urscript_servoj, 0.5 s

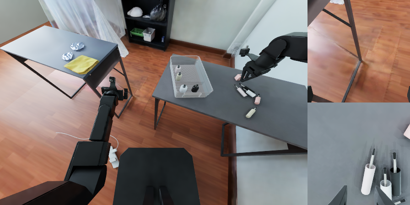R joints -89 62 109 -80 -90 5 70, 562 -428 81, 0 -2 -100, 40 -92 1, 27. L joints 6 -8 -1 86 1 1 -34, 610 259 -72, 85 7 -52, 1 -99 -13, 99. Torso joints 120. Base. Camera 218 25 439, 50 0 -87, 0 -100 1
servoj([-1.5561, 1.0877, 1.9093, -1.4045, -1.5781, 0.0874, 1.2275]) # right
rq_move(185) # right
servoj([0.1014, -0.1363, -0.0181, 1.5070, 0.0103, 0.0117, -0.5858]) # left
rq_move(3) # left
set_torso([0.120])
set_base([0.000, 0.000, 0.0000])

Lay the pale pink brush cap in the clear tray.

servoj([-1.5200, 1.1013, 1.9185, -1.3676, -1.5877, 0.0781, 1.1882]) # right
rq_move(184) # right
